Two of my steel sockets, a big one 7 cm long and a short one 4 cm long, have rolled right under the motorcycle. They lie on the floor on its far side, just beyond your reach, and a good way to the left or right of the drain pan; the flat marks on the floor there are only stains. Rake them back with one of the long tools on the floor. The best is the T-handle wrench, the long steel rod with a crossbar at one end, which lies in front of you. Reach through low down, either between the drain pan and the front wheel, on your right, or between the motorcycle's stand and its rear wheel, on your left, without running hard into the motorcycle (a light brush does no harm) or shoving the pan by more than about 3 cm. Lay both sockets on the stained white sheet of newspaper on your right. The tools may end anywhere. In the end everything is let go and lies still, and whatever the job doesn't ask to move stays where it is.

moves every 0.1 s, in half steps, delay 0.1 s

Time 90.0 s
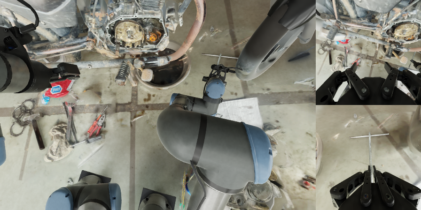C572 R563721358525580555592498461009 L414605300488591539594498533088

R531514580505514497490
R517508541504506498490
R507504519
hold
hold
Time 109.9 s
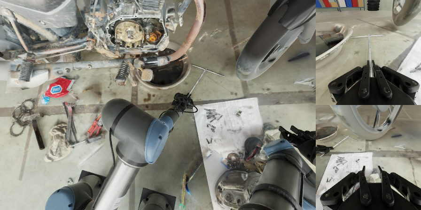C572 R620682273496574567600500506041 L523730332546555570583500445010

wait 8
L501480475489498505490
L502458448478494510490
L501426409463488515490
L498410393458484518490
L482410378457482516490
L469418378460482514490
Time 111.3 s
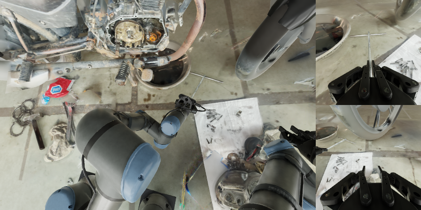C572 R620683273496574567600500506041 L523716313533576555588496453010

L438436392469482508490
L419444408473484508490
L391460434480488505490
L379464451482490504490
L364474474486494502490
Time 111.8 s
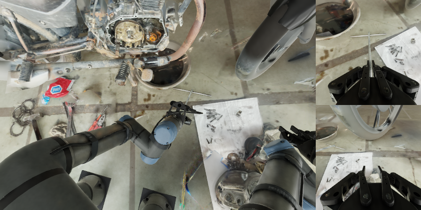C572 R620683273496574567600500506041 L500705292522589540593493465010

L360476485487496502490
L352482497492498502490
L351484502494500501490
L348486510495500503490
L350488516494502501490
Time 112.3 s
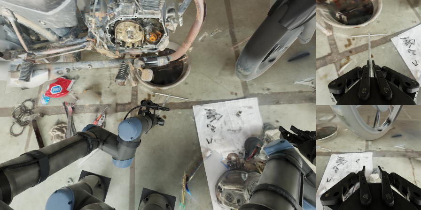C572 R620683273496574567600500506041 L469701291520592534594492466010

L348490521
L347492524496504500490
L349492527
L349492532498504501490
L350496534
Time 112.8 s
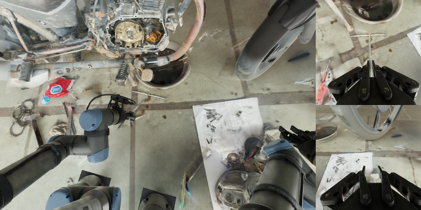C572 R620683273496574567600500506041 L432700297520593530593491465010

L350500534502504499490
L349506532506504499490
L349510532508504498490
L351516535514500498490
L353522536516498497490
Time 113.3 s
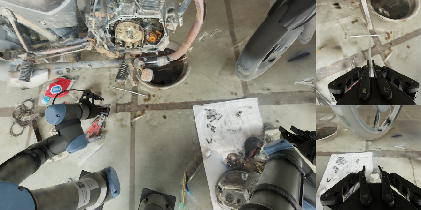C572 R620683273496574567600500506041 L398702305522591535592492463010

L362532545522496496490
L373538554526494494490
L402546578530490493490
L427548592532486494490
L465552614531484494490
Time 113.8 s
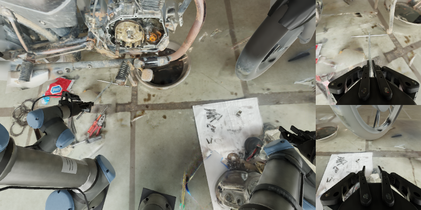C572 R620683273496574567600500506041 L375711318523582552594495467010

L484550620531482494490
L511546634527484496490
L520544636525484497490
L536536642521486499490
L541530642520486500490
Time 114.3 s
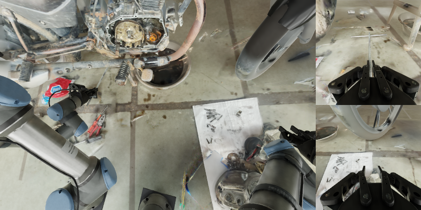C572 R620683273496574567600500506041 L377722351517567572598498480010

L551520644515490499490
L555518644513490500490
L559512643511494499490
L561508642511494499490
L550502616508496498490
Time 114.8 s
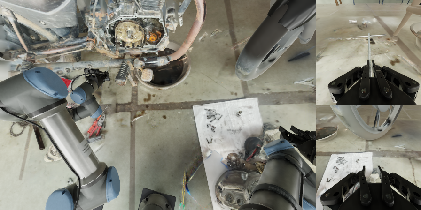C572 R620683273496574567600500506041 L388725381512561579599499485010

L540502589506498499490
L519500544
L507500519
hold
hold
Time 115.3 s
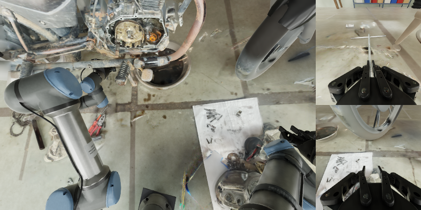C572 R620683273496574567600500506041 L393726392512559580599499486010

L507498523
L516498548
L528498586504500500490
L533500602
L534500614506500499490
L532498613506500499490
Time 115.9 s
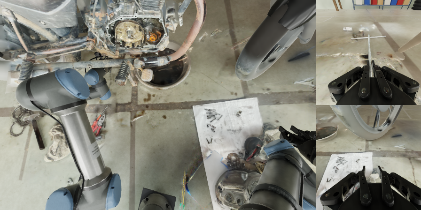C572 R620683273496574567600500506041 L399725412512556582599499486010

L528498615508498498490
L526498616506498499490
L525500614506496499490
L524502615506494499490
L512502614506490499490
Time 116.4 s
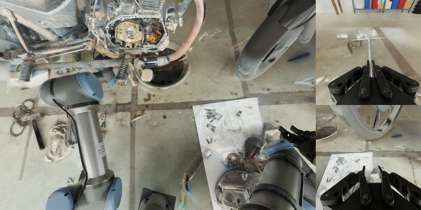C572 R620683273496574567600500506041 L405725436511552585599499488010

L500500613504488500490
L478498599502484499490
L464498588500482500490
L448500571500478500490
L442500561500478500490
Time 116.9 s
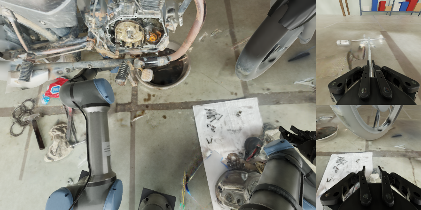C572 R620683273496574567600500506041 L399725458500551586600499501010

L435500544500478500490
L429498536500478500490
L436500524500482500490
L449500518500486500490
L473500508
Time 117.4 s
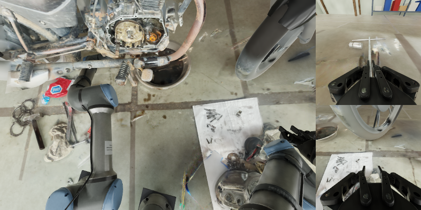C572 R620683273496574567600500506041 L386725466487552585599499516010

L486500504
hold
hold
L499500485
L499500470
L494498445502498499490
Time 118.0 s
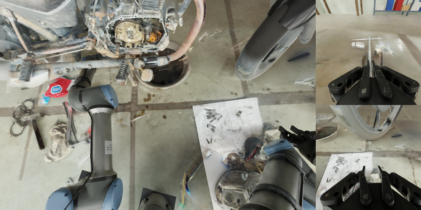C572 R620683273496574567600500506041 L384727463486552584598499517010

L491492434
L492492418504500500490
L496492413
L501490404501506502490
L500490398498508501490
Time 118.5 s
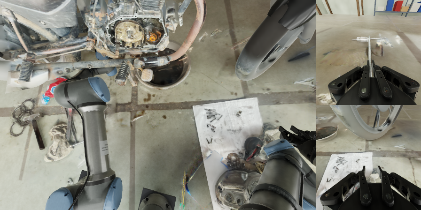C572 R620683273496574567600500506041 L383727443487551585599499516010

L501490389496510500490
L501492385495510498490
L503492381495508498490
L504492383496508500490
L507494384496506500490
